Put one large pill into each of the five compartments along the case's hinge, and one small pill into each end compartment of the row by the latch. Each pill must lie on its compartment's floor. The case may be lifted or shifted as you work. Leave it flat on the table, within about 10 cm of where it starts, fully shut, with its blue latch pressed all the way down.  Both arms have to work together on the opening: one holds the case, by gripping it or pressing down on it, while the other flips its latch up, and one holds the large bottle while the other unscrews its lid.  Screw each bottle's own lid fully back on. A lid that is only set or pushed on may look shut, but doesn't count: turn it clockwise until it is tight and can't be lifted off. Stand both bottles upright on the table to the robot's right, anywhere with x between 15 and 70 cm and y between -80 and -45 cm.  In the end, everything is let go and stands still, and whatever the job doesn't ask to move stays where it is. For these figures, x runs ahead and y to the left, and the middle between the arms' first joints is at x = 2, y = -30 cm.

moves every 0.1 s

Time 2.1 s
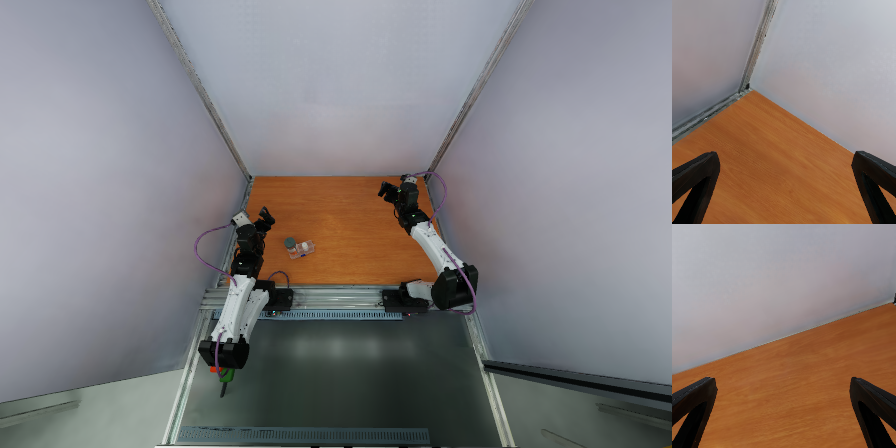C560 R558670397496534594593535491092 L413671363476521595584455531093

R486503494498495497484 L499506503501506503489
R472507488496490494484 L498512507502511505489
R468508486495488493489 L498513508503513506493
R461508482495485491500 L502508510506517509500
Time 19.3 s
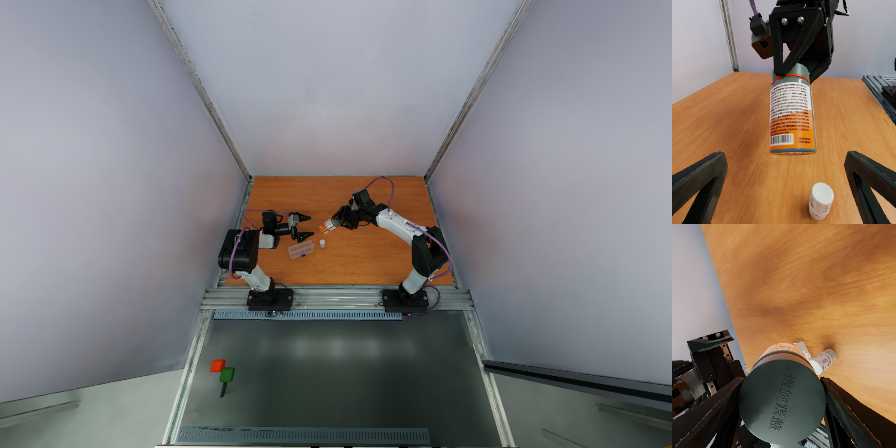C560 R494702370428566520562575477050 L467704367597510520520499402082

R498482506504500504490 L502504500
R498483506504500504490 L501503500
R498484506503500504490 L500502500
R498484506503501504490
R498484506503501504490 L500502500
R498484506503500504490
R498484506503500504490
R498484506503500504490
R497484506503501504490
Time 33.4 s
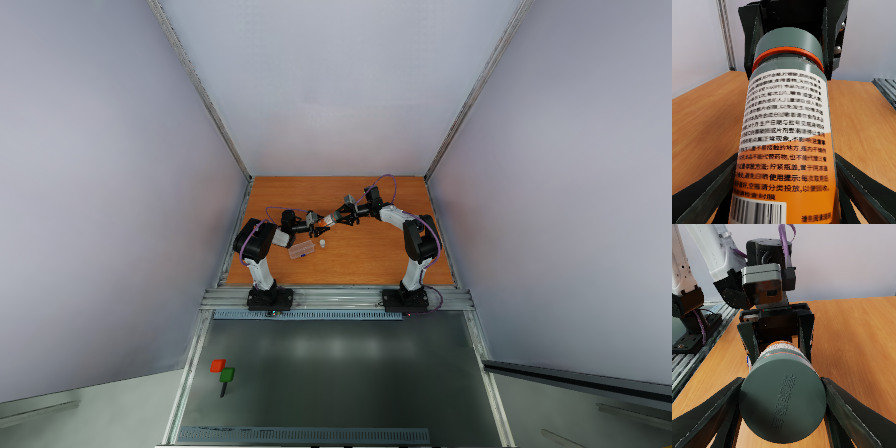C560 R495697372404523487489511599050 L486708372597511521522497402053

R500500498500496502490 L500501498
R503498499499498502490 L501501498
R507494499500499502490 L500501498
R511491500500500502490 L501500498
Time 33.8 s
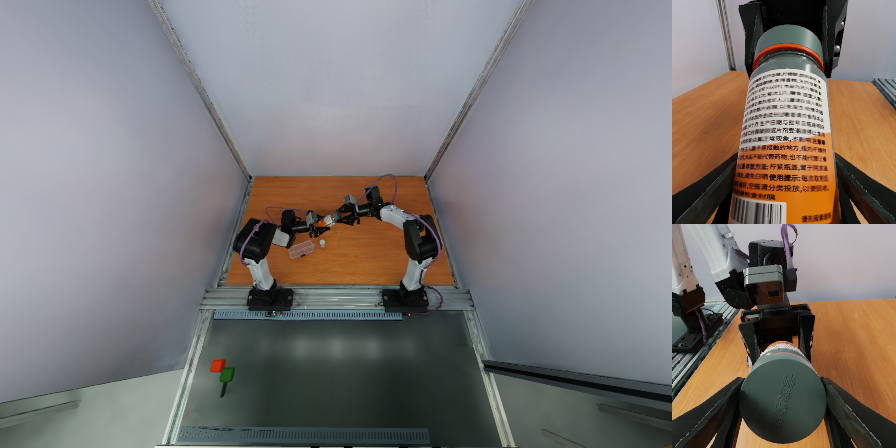C560 R496696372403522487489510599050 L486708372597511521522497402053

R515488501501502502490 L500501498
R518486501502503502490 L501500498
R518486501503504501490 L500500497
R516487500502503501490 L501500497
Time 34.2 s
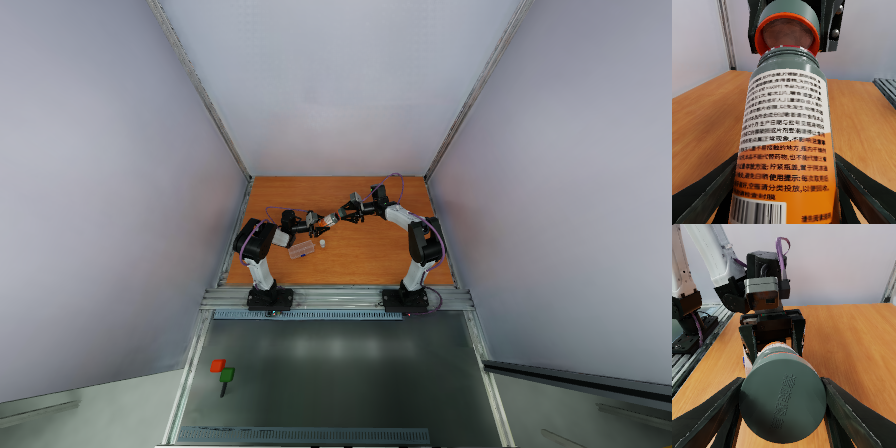C560 R501692374403521492493506600050 L486708372597511521522497402053

R509493498 L501500497
R505498497 L501500497
R502502496 L500500498
R501503496 L500500498
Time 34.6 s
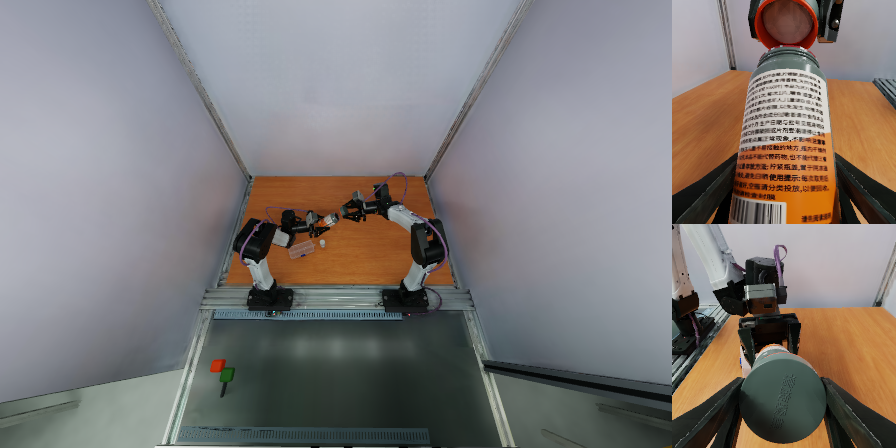C560 R503690374402520494494504600050 L486708372597511521522497402053

R501503496 L500500498
R501503496 L501500497
R501503496 L501500497
R501503496 L501500497
R501503496 L500500498
R501503497 L500500498
R501502498 L500500498
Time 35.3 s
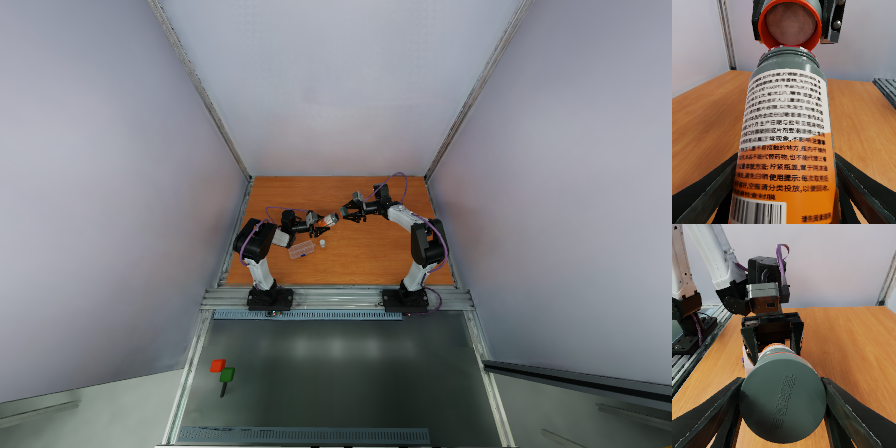C560 R503691373402520493493505600050 L486708372597511521522497402053

R501502499 L501500498
R500501499 L501500498
L500500498
hold
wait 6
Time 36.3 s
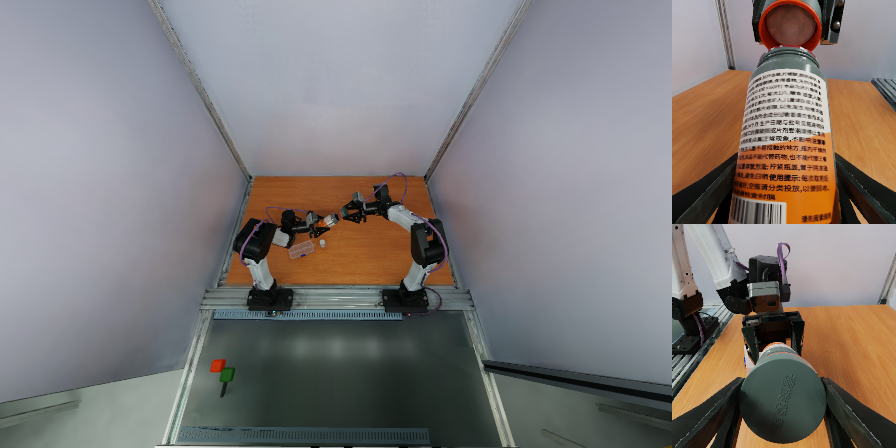C560 R503691373402521492493506600050 L486708372597511521521496402053

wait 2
L485497498500496501490
L471496497499492502490
L462494495499490502490
L456496501498484503490
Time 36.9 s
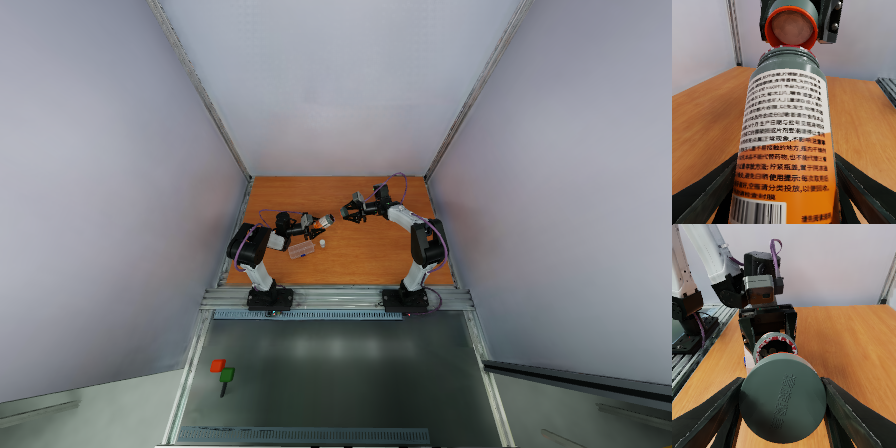C560 R503691373402521492493506600050 L479707369595512527528496404053

L457503502495481505490
L458510503492477506490
L457512506492474507490
L455514508492472508490
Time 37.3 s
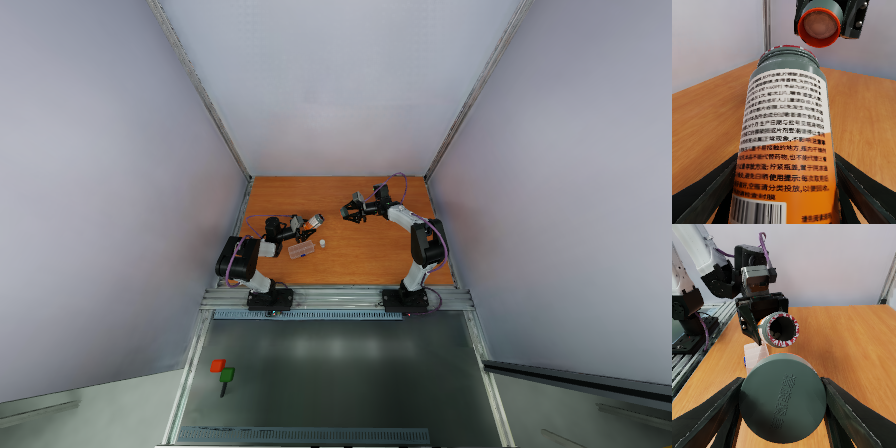C560 R503691373402521492493506600050 L467707368588518544546494411053

L454516509491471508490
L452516509490471508490
L452517508490471508490
L451518507490470508490
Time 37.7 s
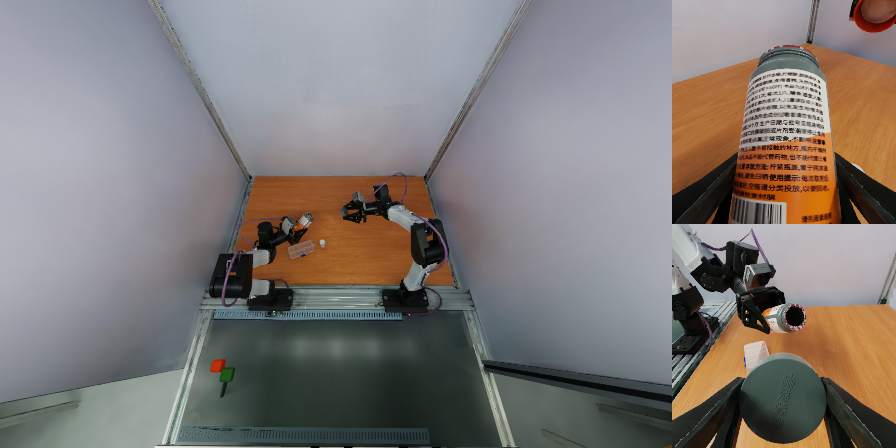C560 R503691373402521492493506600050 L456708369575525562565493424053

L451519505489470509490
L450519505489470508490
L448519505489470508490
L447521503488469508490
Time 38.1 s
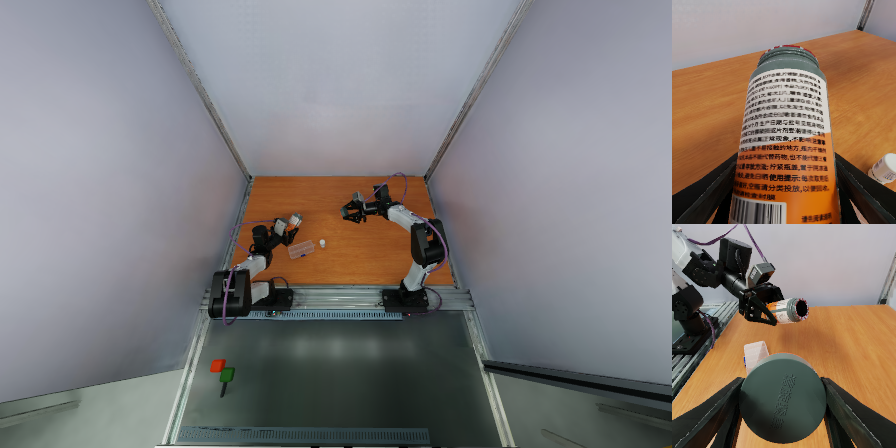C560 R503691373402520492493506600050 L442711370552535578584495446053

L448522502488469507490
L450524500487469506490
L450526499487469506490
L453534497484470505490
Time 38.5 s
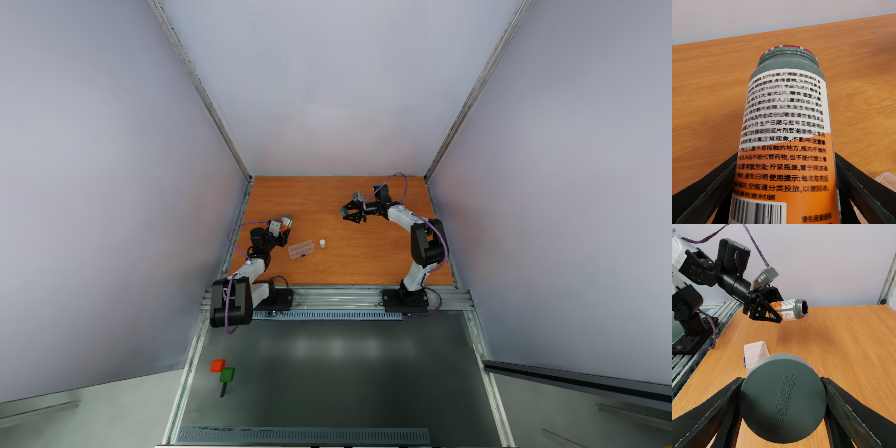C560 R503691373402520492493506600050 L430716370528546584595498469053

L456538495483470504490
L462545493482472503490
L467549492481473502490
L475539493486479502490
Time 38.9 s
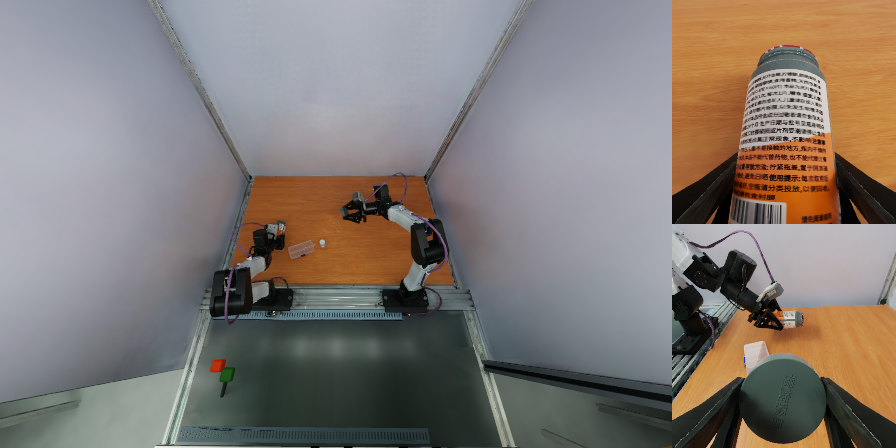C560 R503691373402520492493506600050 L421730367508563577600498492053

L480527497487482502490
L482517501487485502490
L486508504485488501490
L488501508483491500490
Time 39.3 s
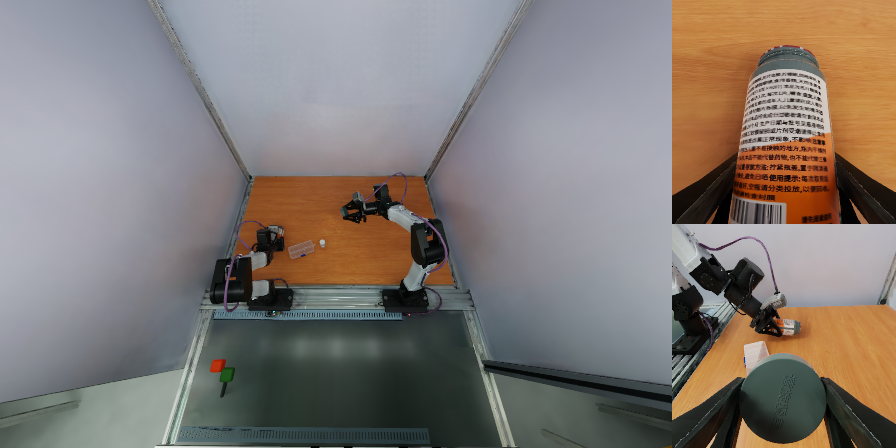C560 R503691373402520492493506600050 L419737365500573568600499501053

L492495508483493500490
L494497504481495500490
L495501498479495500490
L495501496479496500490
